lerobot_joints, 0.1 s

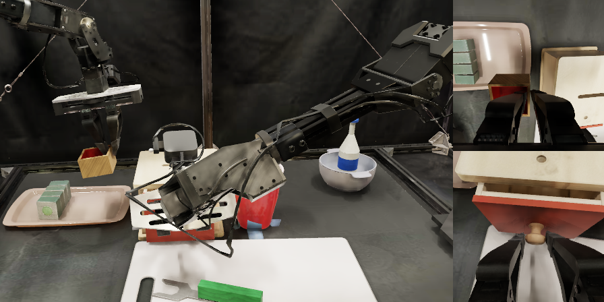R joints 10 45 -23 -50 79 110, 65 74 55, 76 9 -64, 11 -99 0, 23. L joints 41 -3 21 -7 66 -45, 206 192 131, -4 -14 -99, -3 -99 15, 4. Camera -585 74 441, 92 -11 -37, -12 -99 0
{"right_j1.pos": 9.8, "right_j2.pos": 45.2, "right_j3.pos": -22.6, "right_j4.pos": -50.3, "right_j5.pos": 78.6, "right_j6.pos": 110.4, "right_grip.pos": 38, "left_j1.pos": 40.7, "left_j2.pos": -2.9, "left_j3.pos": 21.5, "left_j4.pos": -6.9, "left_j5.pos": 65.9, "left_j6.pos": -45.0, "left_grip.pos": 7}

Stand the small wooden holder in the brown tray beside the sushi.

{"right_j1.pos": 8.1, "right_j2.pos": 44.5, "right_j3.pos": -21.4, "right_j4.pos": -50.6, "right_j5.pos": 77.0, "right_j6.pos": 109.5, "right_grip.pos": 14, "left_j1.pos": 44.9, "left_j2.pos": -1.5, "left_j3.pos": 23.7, "left_j4.pos": -7.5, "left_j5.pos": 63.1, "left_j6.pos": -39.9, "left_grip.pos": 0}
